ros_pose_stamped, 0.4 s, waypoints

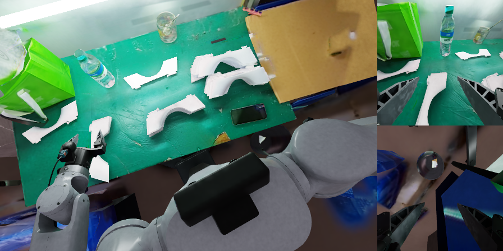R -21 -557 -69, 26 -22 -94, 87 47 13, 69. L 346 291 141, 77 -23 -60, -27 -96 2, 78. Camera 113 19 796, 15 -8 -98, -46 -89 0
right_pose: {position: {x: -0.0214, y: -0.5573, z: -0.0694}, orientation: {x: 0.515, y: 0.840, z: -0.028, w: 0.169}}
right_gripper: {position: 0.0688}
left_pose: {position: {x: 0.3462, y: 0.2910, z: 0.1408}, orientation: {x: 0.886, y: -0.120, z: 0.442, w: 0.070}}
left_gripper: {position: 0.0784}

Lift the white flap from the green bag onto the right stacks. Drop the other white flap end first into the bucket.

right_pose: {position: {x: 0.0488, y: -0.5022, z: 0.0703}, orientation: {x: 0.596, y: 0.795, z: 0.071, w: 0.087}}
right_gripper: {position: 0.0606}
left_pose: {position: {x: 0.3461, y: 0.2910, z: 0.1408}, orientation: {x: 0.886, y: -0.120, z: 0.442, w: 0.070}}
